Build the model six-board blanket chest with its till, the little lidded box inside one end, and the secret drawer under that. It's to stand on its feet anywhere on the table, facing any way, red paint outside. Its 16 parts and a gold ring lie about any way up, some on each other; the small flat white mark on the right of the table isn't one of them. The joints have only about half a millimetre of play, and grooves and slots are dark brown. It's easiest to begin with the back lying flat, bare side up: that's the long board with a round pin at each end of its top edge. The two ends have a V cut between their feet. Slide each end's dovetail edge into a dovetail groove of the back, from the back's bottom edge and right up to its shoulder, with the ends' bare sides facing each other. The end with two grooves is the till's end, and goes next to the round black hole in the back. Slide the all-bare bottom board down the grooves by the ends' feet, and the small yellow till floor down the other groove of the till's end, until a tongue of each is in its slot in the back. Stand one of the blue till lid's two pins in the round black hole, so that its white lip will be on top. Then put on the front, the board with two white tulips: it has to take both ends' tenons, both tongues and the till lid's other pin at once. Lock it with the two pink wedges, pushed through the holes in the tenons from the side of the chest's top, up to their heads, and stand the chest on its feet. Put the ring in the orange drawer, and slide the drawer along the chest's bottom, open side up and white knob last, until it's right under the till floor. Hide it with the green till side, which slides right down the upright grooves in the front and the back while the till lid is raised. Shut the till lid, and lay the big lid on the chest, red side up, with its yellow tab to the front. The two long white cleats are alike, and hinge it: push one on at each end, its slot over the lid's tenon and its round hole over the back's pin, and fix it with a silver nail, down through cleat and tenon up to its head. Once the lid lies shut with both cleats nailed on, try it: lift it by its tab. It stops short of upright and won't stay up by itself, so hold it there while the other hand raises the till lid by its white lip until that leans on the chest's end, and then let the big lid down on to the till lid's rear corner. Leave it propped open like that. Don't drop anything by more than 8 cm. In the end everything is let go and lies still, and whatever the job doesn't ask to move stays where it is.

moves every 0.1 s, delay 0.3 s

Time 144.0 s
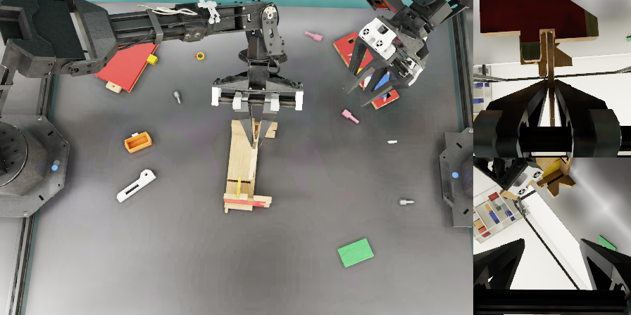C576 R547660315435550443560580502060 L507679300496560420599494491006

L498518504499498503495
L498518504499499503495
L497519504498499503495
L497520503498499502495
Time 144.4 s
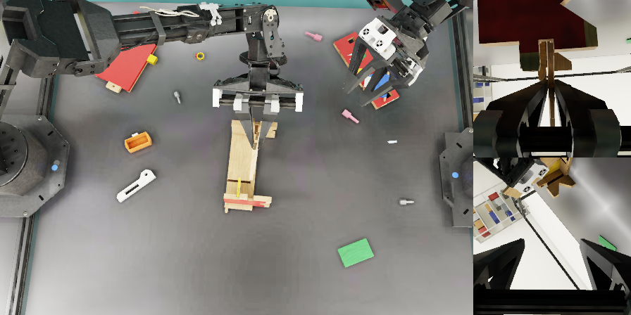C576 R547660315435550443560580502060 L508681300497559420599494491006

L497519503499499503495
L497520503499499503495
L496520503498499503495
L496519503498499503495
